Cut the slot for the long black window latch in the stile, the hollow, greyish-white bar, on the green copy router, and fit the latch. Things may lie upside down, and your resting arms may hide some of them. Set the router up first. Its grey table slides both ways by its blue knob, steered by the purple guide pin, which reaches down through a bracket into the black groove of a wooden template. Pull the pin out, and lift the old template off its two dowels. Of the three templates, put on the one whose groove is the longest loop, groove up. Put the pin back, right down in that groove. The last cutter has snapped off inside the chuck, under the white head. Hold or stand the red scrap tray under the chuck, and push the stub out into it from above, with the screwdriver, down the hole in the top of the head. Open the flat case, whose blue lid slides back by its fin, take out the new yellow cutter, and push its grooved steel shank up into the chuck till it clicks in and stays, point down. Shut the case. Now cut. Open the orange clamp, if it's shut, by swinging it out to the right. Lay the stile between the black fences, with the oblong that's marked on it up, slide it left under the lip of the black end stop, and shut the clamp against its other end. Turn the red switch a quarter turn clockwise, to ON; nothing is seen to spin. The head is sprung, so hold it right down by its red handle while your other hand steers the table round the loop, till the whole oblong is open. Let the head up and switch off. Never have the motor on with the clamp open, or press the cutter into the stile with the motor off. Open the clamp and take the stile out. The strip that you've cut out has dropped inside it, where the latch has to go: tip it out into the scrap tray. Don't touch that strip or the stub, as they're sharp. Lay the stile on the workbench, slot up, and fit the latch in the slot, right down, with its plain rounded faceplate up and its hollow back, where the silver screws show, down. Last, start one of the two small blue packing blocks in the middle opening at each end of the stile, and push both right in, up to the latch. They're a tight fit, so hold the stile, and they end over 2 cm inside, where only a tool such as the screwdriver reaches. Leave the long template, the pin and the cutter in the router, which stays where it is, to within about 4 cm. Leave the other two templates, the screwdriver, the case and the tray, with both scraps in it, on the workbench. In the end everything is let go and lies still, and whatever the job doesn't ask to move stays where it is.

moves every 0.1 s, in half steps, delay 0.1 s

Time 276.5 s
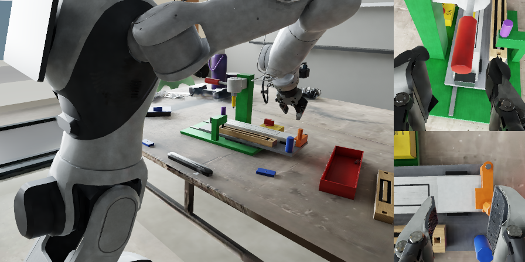C521 R588575494534581548580502439047e561484393 L517550554584532455452503412046e397494556

R481500594492444500500e500508572
R478508597491444502500e503526579
R476520597491444504500
R477524599491444502500
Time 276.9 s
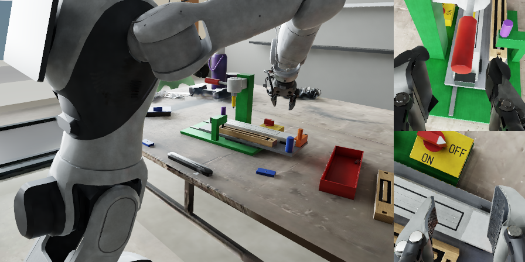C521 R582575513510584553598501479048e561485409 L517550554584532455452503412046e397494556

R478548596492446500500
R478564597493446502500
R488548555493472502500
R504518517
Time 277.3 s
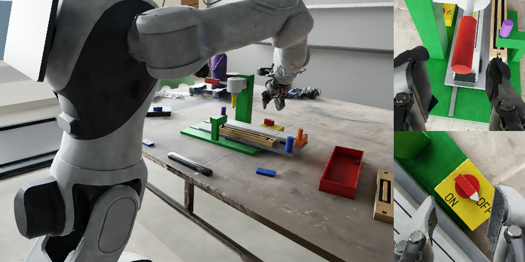C521 R576585531488587547598503519048e556496431 L517550554584532455452503412046e397494556

R506500501e503508495
R500498500e506508493
hold
hold
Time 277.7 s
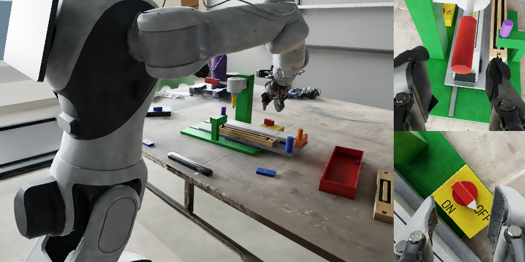C521 R577584532489587547598503518048e556499433 L517550554584532455452503412046e397494556

hold
hold
R500524498
R500546498
R500554498
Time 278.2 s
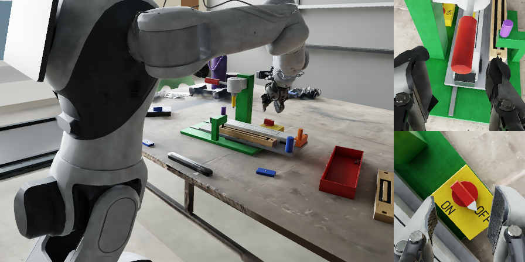C521 R577587532489587548598503518048e556501433 L517550554584532455452503412046e397494556

R500550498
R500538500
R500528498
R500514500500500498494
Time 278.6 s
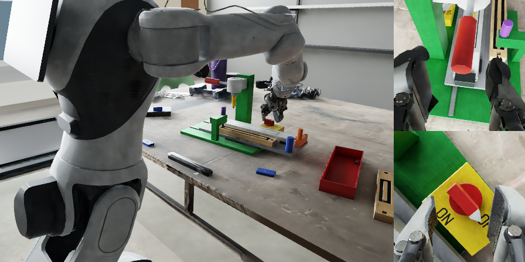C521 R577596531489587547598503518048e555506435 L517550554584532455452503412046e397494556

R500504500500500498494
R498500500500500500488
R502498500502500500488
R502498500502500500488
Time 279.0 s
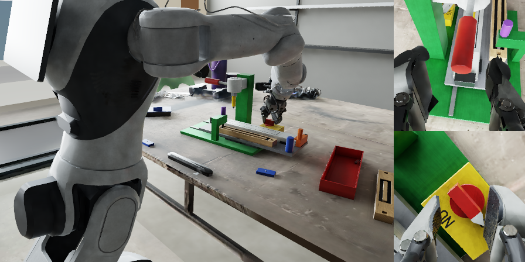C521 R577597531489587548598502518034e555507435 L517550554584532455452503412046e397494556

R500500500500500500488
R498500501500500500488
R498500501500498500488
R495498503500498502488
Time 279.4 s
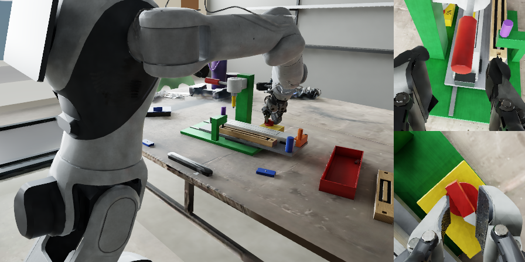C521 R577597531490587548598502517020e555507435 L517550554584532455452503412046e397494556

R495498503500500502489
R495498505502500500491
R495500503502500500493
R495500503502498500495
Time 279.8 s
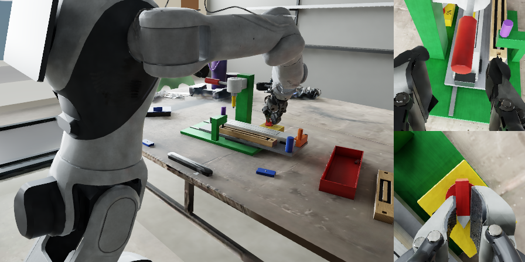C521 R577597531490587547598502517012e555507435 L517550554584532455452503412046e397494556

R495500503500498500495
R495500503500500502504
R495498503
R497498503502522500500
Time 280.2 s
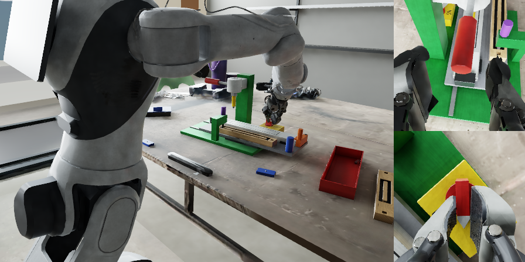C521 R577597531490588547598502518012e555506435 L517550554584532455452503412046e397494556

R497500503502542500500
R497498503502548500500e512498478
R497498503502548500500e508506484
R497500503501548502500
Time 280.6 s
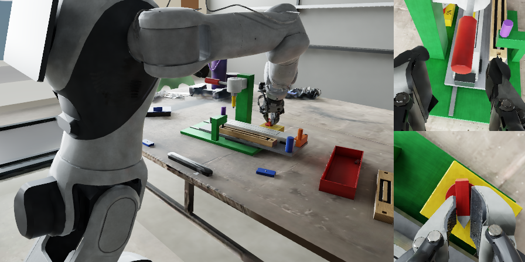C521 R578597532507588548599502483012e557505432 L517550554584532455452503412046e397494556

R497500503501550502500
R497498503502550500500
R497498503500548500500
R498500501500548500500
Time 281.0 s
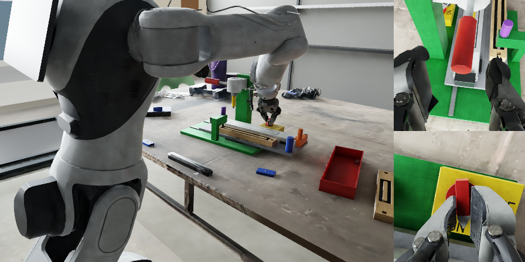C521 R578597532524588542585502448012e556507433 L517550554584532455452503412046e397494556

R500500502502548500500e489530518
R497500503502526500500e494524509
R497500503501506502500
R499500504500500502522
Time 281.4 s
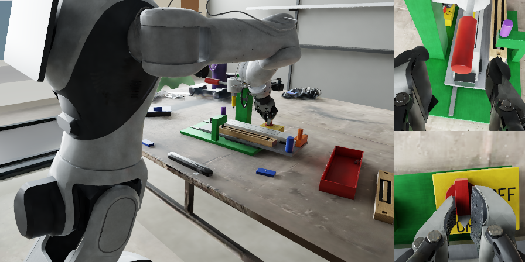C521 R579597533532587536572502431012e555510435 L517550554584532455452503412046e397494556

R499500504500500500522
R498500501500500500516
hold
hold
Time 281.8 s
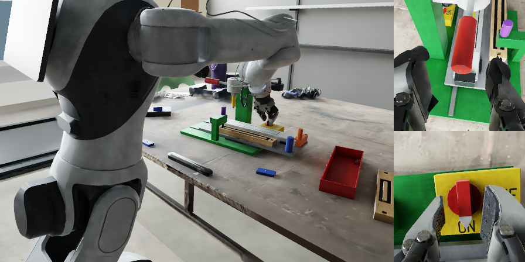C521 R578597533532588536572502431034e555509435 L517550554584532455452503412046e398494556

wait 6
R501456494 L516512487500508500500
R501412488502498499500 L530524472500516500500
R509400455505490497511 L537532466500520500500
R507418421505482497511 L536532470500520500500
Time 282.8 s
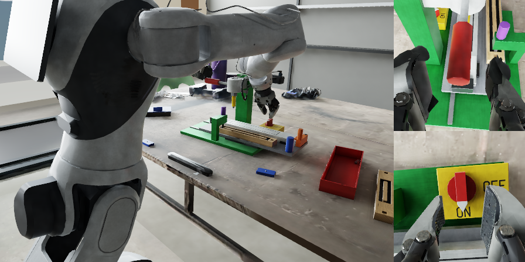C521 R578585529530587539575503434038e558502426 L522553549579531448444503417046e405495557

R512450394505480495507 L529524476500512502500
R508468385507478496500 L523516481
R508484378505478495500 L513508491500500500460
R510488379505478495500e503508350 L503504497500500500460
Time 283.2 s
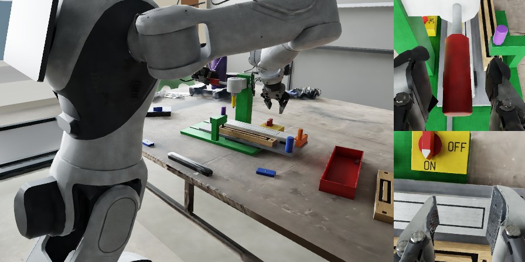C521 R579577506526585547585503447044e563496400 L527557545576532443439502421032e412497558

R510498379507478498500e488524349 L500500502500500500468
R508506378507480498500 L498500500500500500477
R507526382505480497500 L498500500500500500477
R507542388505482497500 L498500500498500500477e509486498
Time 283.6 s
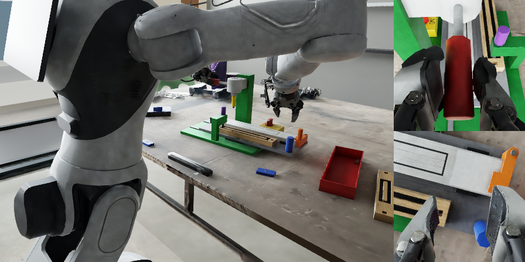C521 R580579482519582555593502464045e561499374 L527557546576532444440503420024e413497558

R507532432502492499500 Le509486498
R503510478
R501496502
hold
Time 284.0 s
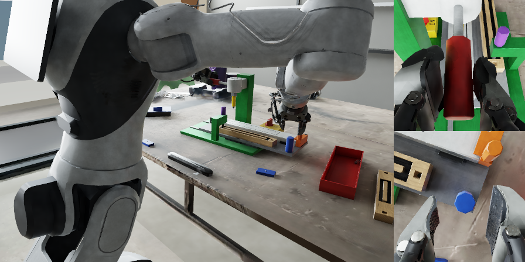C521 R581583473517581556594502467045e556503363 L527557546576531444440503420024e414496558

hold
R502520500 L498516500
R502542500 L498530500
R499556496 L498544500
R499554496 L498550500
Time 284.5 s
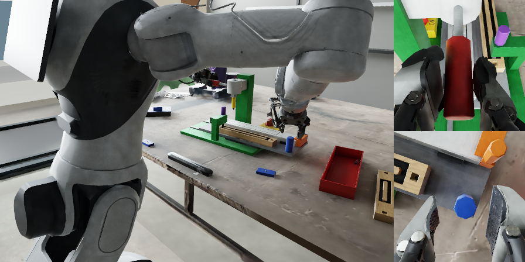C521 R581589474518580557594502467045e557504365 L528560545577530443440502420024e415498558

R501542496 L498550500
R501532496 L498548500
R503516497500502500494 L498540500
R501506496500502500494 L498534500
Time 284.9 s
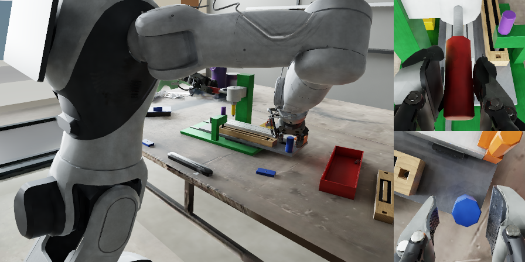C521 R581594473518581556594502467044e558505367 L528566545577530443440502420024e417501558

R502502499500500500488 L498530500
R500502500500500500488 L498530500
R502502499500500500488 L498528500
R500502498500500500488 L498528500e515502498
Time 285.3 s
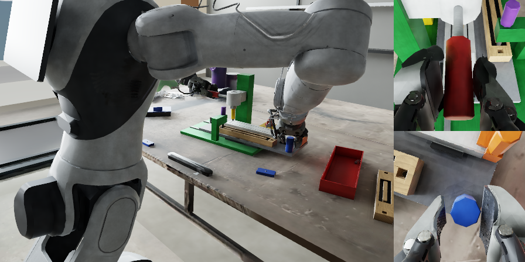C521 R581595473518581557594502467029e558505367 L528570545577530443440502420024e419503557

R500502500500500500488 L498522500e513498499
R498502500500500500488 L498514500
R498502500500500500494 L498512500
R498502500500500500494 L498512500
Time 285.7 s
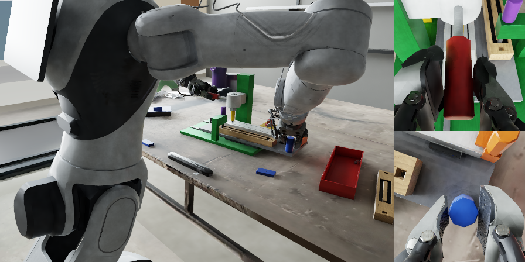C521 R581595473518581557594502467026e558505367 L528572545577530443440502420024e420503557

R498502500500500500494 L498512500
R498502500500500500504 L498512500
L498512500
L498512500
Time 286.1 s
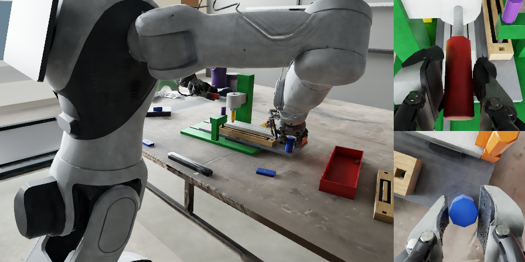C521 R581595473518580557594502467026e558505367 L528572545577530443440502420024e420503557

R500502498 L498512500
R505502497 L498512500
R508502500 L498512500
R511502505 L498512500
R513502507 L498512500
R513502507 L498512500
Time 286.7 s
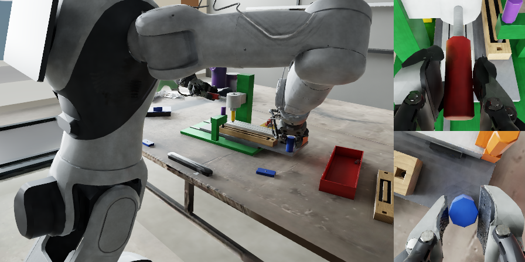C521 R582595474518580557594503467026e559505368 L528572545577530443440502420024e420503557

R493500513 L498512500
R475500518 L498512500
R455500530 L498512500
R447500538 L498512500
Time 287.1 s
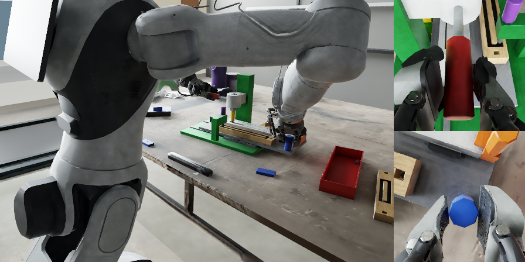C521 R580595477519580556594502466026e560504371 L528572545577530443440502420024e420503557

R447500540 L498512500
R449500541 L498512500
R448500543e512514536 L498512500
R446500542e509518537 L498512500
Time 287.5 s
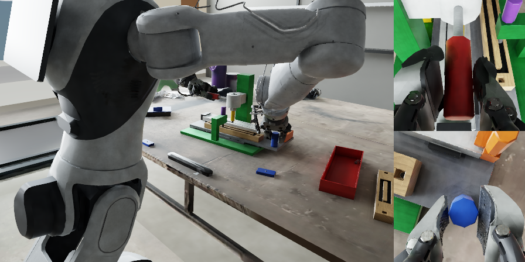C521 R569595486519581556594502466026e563505379 L528572545577530443440502420024e420503557

R446500542 L498512500
R446500542 L498512500
R449500541 L498512500
R449500541 L498512500
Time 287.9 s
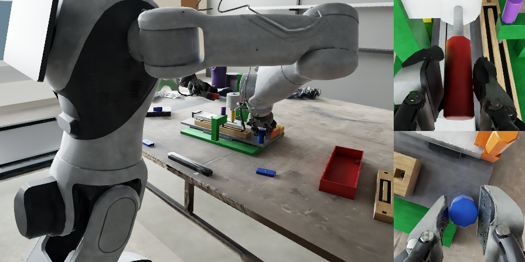C521 R561595493519580556594502466026e564507387 L528572545577530443440502420024e420503557

R449500541 L498512500
R446500542 L498512500
R451500539 L498512500
R456500536e499522539 L498512500
